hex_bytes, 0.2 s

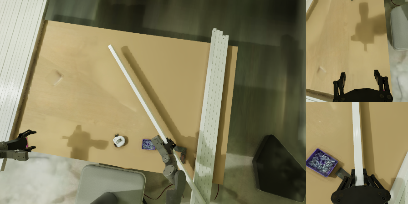R 67 1382 80, -8 77 64, 82 -31 48, 18. L -583 1284 79, 53 80 29, -13 42 -90, 71. Camera 1466, 0 98 20, 100 0 0

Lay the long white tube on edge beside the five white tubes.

78089C7EB8097D689FFFF8027FB7FE800800800009
